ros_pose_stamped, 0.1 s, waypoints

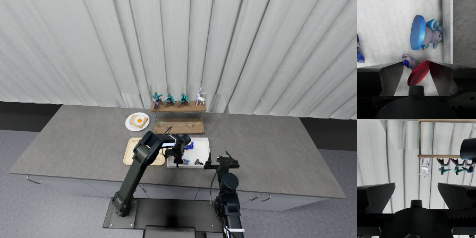R 244 -236 276, 100 3 -6, -3 100 -1, 84. L 315 -31 30, 0 -4 -100, -99 13 -1, 40. Camera -107 -34 987, 63 2 -77, 2 -100 0
right_pose: {position: {x: 0.2437, y: -0.2360, z: 0.2761}, orientation: {x: -0.015, y: 0.729, z: 0.008, w: 0.685}}
right_gripper: {position: 0.0838}
left_pose: {position: {x: 0.3152, y: -0.0314, z: 0.0301}, orientation: {x: 0.660, y: -0.751, z: 0.018, w: 0.014}}
left_gripper: {position: 0.0402}

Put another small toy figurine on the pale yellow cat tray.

right_pose: {position: {x: 0.2437, y: -0.2361, z: 0.2763}, orientation: {x: -0.015, y: 0.729, z: 0.008, w: 0.685}}
left_pose: {position: {x: 0.3155, y: -0.0214, z: 0.0724}, orientation: {x: 0.660, y: -0.751, z: 0.016, w: 0.015}}
left_gripper: {position: 0.0000}
